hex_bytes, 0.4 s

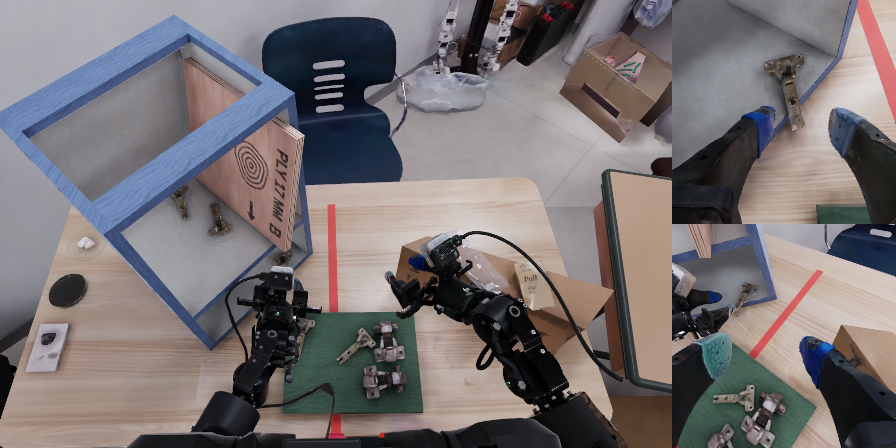R 106 689 331, -61 47 64, 77 16 61, 50. L -118 863 386, 0 49 87, 99 12 -7, 39. Camera 925, -1 85 52, 100 1 0

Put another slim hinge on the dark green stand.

80080080080080080077380F7D882A81F7EB7E8939
